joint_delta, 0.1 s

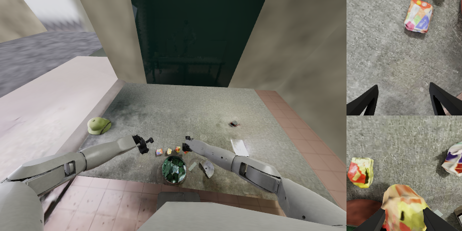R joints -33 -24 76 67 -106 -29 -50, 504 -66 106, 13 0 -99, -4 -100 -1, 34. L joints 44 54 -90 -79 35 37 24, 483 323 161, 6 -12 -99, -86 -52 1, 66. Torso joints -46. Base. Camera 158 60 1047, 63 1 -77, 1 -100 0

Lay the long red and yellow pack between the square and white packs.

R496515486456492514502466 L500500500500500500500501 B500500500
